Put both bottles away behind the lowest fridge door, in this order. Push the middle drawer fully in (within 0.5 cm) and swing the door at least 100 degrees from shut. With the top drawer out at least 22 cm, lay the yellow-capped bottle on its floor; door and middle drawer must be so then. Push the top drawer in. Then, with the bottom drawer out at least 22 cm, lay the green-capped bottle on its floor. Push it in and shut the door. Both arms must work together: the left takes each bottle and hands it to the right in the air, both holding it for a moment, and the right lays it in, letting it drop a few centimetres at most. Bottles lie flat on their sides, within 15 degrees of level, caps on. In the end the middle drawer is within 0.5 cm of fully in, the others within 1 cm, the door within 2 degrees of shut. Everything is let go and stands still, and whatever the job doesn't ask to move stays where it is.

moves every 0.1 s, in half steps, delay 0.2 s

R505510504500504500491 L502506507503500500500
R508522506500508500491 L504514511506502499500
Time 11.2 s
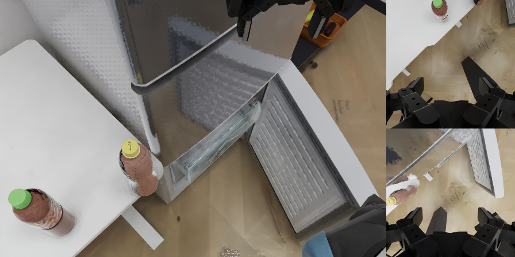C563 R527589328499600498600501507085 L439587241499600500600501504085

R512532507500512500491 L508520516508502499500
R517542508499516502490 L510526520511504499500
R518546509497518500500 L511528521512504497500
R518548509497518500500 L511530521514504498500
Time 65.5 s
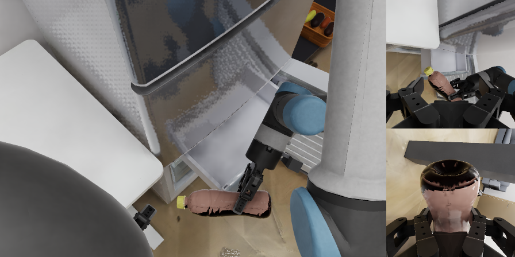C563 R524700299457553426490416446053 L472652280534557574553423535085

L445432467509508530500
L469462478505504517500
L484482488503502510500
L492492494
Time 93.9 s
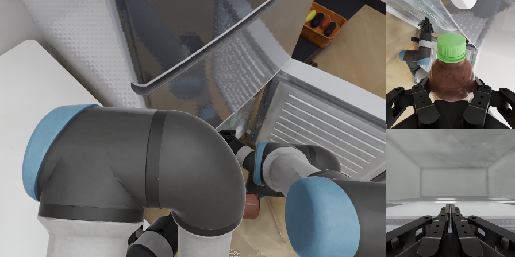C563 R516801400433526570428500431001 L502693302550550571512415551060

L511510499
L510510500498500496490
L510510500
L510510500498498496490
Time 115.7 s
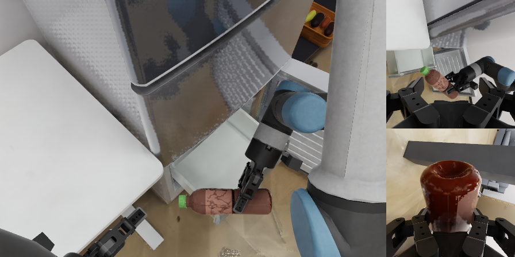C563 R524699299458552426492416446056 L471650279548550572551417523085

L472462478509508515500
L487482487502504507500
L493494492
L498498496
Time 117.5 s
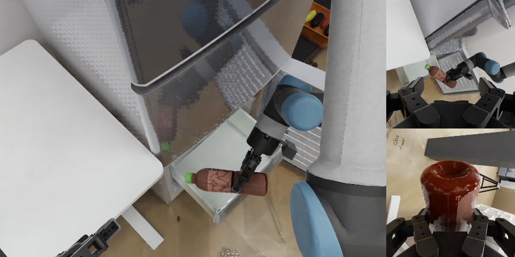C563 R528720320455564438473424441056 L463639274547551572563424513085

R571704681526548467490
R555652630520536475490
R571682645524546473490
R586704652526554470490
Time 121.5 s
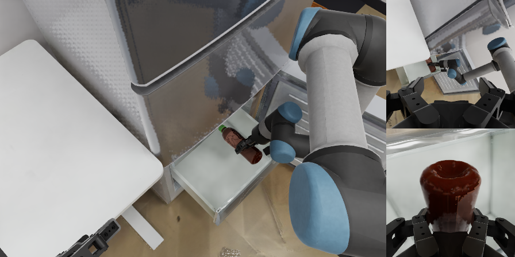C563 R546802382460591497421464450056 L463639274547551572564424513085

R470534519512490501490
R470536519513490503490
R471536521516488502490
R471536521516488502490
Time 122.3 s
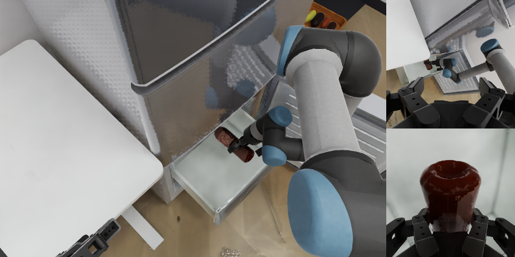C563 R540810386458591503426468441056 L463639274547551572564424513085

R474538517519490502490
R476540514517492501490
R477542513516492500490
R479544511517494498490
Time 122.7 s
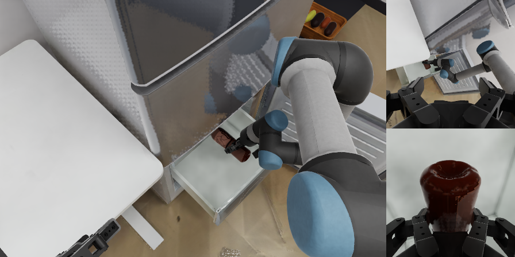C563 R537815389458590508429472435056 L463639274547551572564424513085

R480542510514494498490
R481544508512496497490
R483544505512498497490
R485546503511500496490
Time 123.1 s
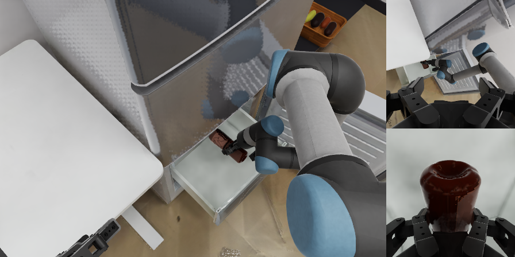C563 R535820390458590512430476433056 L463639274547551572564424513085

R485548503511500496490
R486548502509500495490
R488548503509500495490
R488548503509500495490
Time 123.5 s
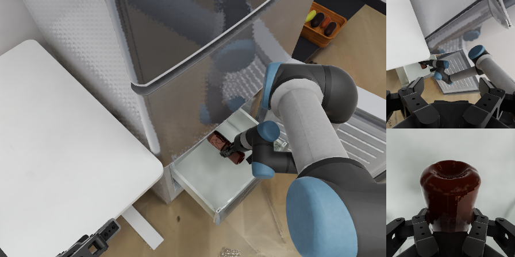C563 R533826390460590516430481431056 L463639274547551572564424513085

R488546503509502495490
R488544503508502496490
R488544503508502496490
R488542503508502496490
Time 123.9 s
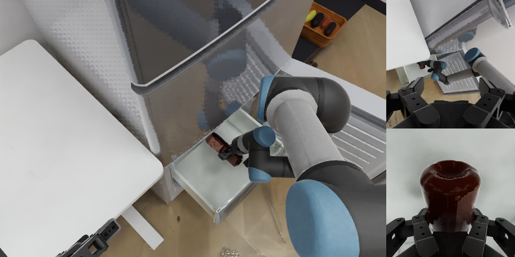C563 R532831391461590519429484431056 L463639274547551572564424513085

R488542503508502496490
R490530503505500497523
R493520502504500498523
R494510501504500498523
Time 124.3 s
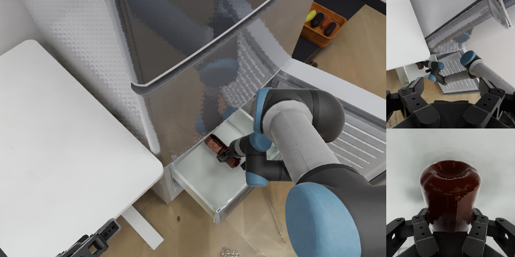C563 R531837391463590523428488431056 L463639274547551572564424513085

R497504500501500498523
R497502500501500498519
hold
R507474491
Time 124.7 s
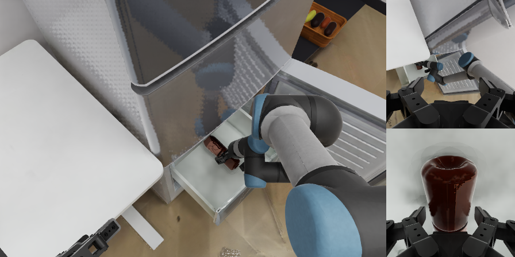C563 R531838391464590524428489431077 L463639274547551572564424513085

R520450485
R535412474
R550382468
R569366458507500498495
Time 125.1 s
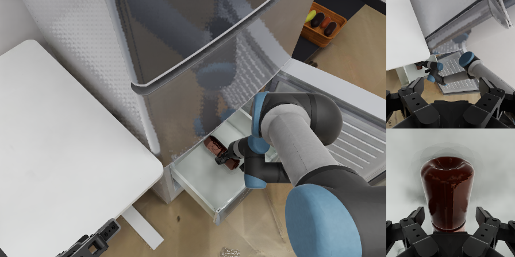C563 R531836390464590524428490431079 L463639274547551572564424513085

R581358449511500496495
R594360442516500492487
R604364436519500492487
R582396450515500494476
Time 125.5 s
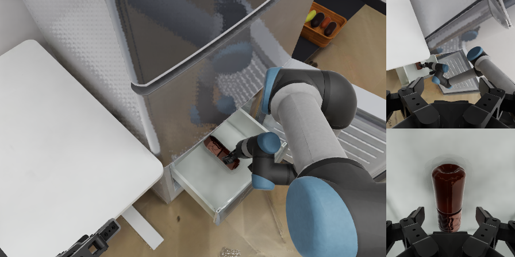C563 R540820384465590526428493431075 L463639274547551572564424513085

R589402448512500497477
R593406446511500499484
R607402439509500502467
R618398435508500503480
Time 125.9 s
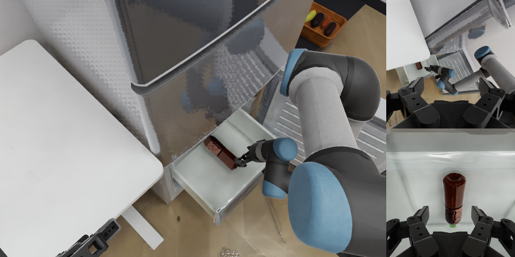C563 R549808378468589531428498431060 L463639274547551572564424513085

R624396430506500505464
R627394429506500505465
R598416447506500505478
R567440464505500504482
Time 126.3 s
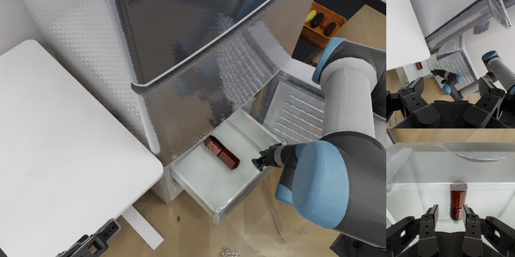C563 R563797370467588534428500430035 L463639274547551572564424513085

R539464480503500502495
R522480492
R511488499
R507492501
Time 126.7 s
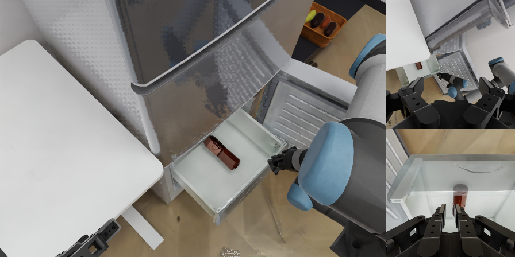C563 R572790364465587535428500430015 L463639274547551572564424513085

R504494501
R502496501
hold
hold
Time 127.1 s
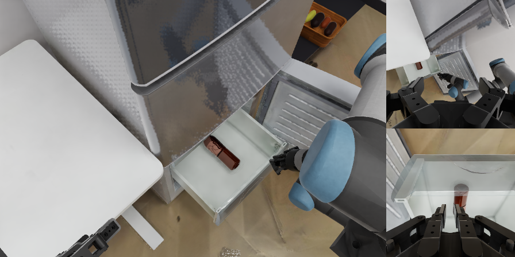C563 R573788364465587536428500430015 L463639274547551572564424513085

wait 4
R501514498502500501493
R504524495502500501493
R506536492503500502493
R509542489
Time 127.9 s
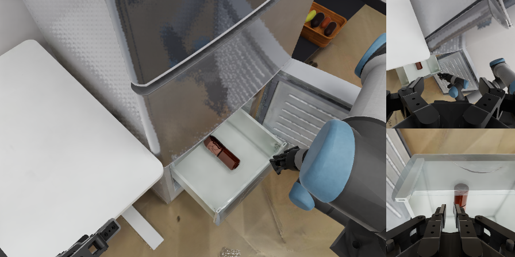C563 R573788364465587536428500430015 L463639274547551572564424513085

R510546487
R510548487503500502500
R511548486
R511548489
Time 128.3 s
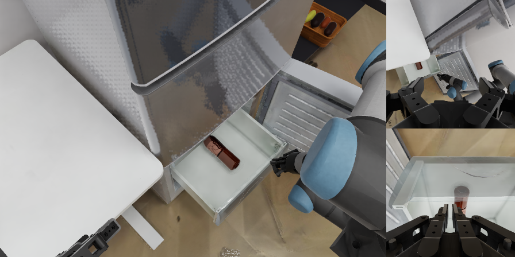C563 R574794363464586537428500430008 L463639274547551572564424513085

R511548489503500502494
R511548489503500502494
R510548487505500504494
R510550487
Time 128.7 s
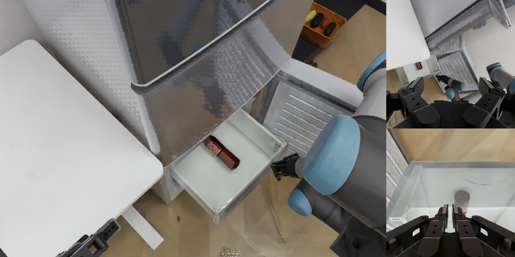C563 R575799362463585538428500430008 L463639274547551572564424513085

R510550487505502504500
R510548487
R504546495503502505500
R497544500503500505498
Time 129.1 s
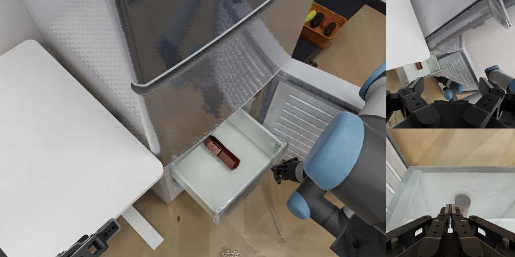C563 R576804361462584539428500430002 L463639274547551572564424513085

R486534512505500507498
R480524520506500505498
R472516526506500505498
R468510531506500505498
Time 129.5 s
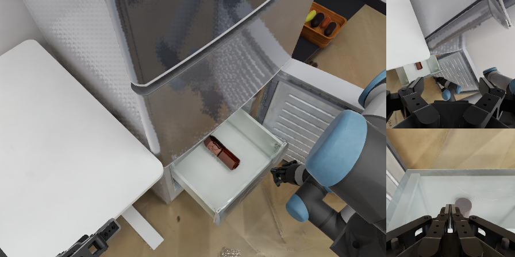C563 R576810361461583541428500431002 L463639274547551572564424513085

R464508533506500505498
R464506533506500505498
R464504533505500507498
R464502533505500507498
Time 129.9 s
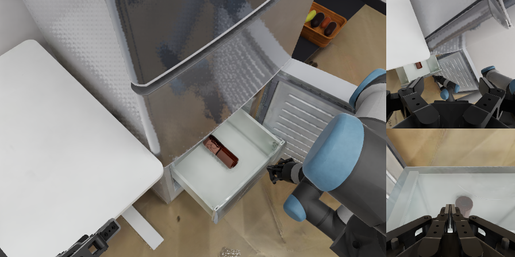C563 R573811365459581543428500431002 L463639274547551572564424513085

R463502534505500507498
R463502534506500505498
R463502534508500506498
R463502534508500506498
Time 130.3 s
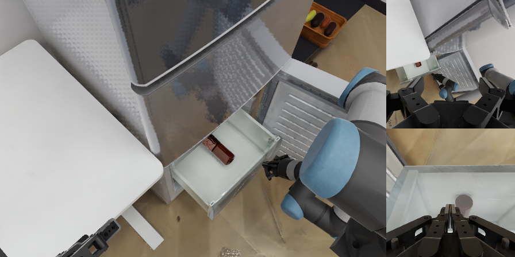C563 R569811369457579544428500431002 L463639274547551572564424513085

R463502534508500506498
R464502533506500505498
R463502534506500505498
R463502534506500505498
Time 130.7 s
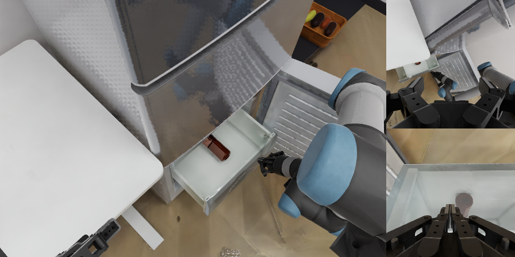C563 R564811374455576547428500431002 L463639274547551572564424513085

R463502534506500505498
R463502534506500505498
R463502534508498506498
R463502534508498506498
